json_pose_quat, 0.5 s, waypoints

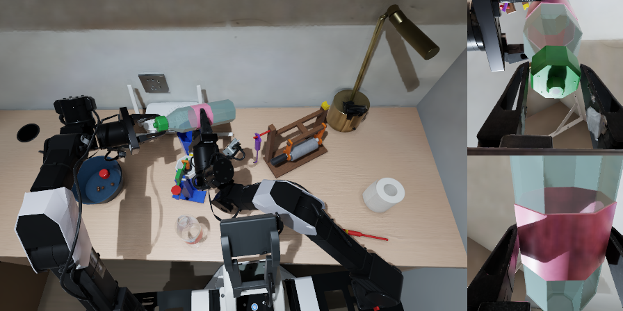R 440 86 254, 96 5 27, 22 43 -87, 60. L 408 182 288, 33 -89 -33, 92 22 32, 36. Camera 1 15 851, 47 -1 -88, -12 -99 -5
{"right": {"position": [0.440, 0.086, 0.254], "rotation": [0.682, -0.338, 0.501, -0.412], "gripper": 0.060}, "left": {"position": [0.408, 0.182, 0.288], "rotation": [0.527, 0.574, 0.577, -0.243], "gripper": 0.036}}

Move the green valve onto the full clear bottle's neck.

{"right": {"position": [0.439, 0.087, 0.254], "rotation": [0.681, -0.340, 0.500, -0.413], "gripper": 0.044}, "left": {"position": [0.402, 0.201, 0.295], "rotation": [0.527, 0.574, 0.577, -0.244], "gripper": 0.016}}
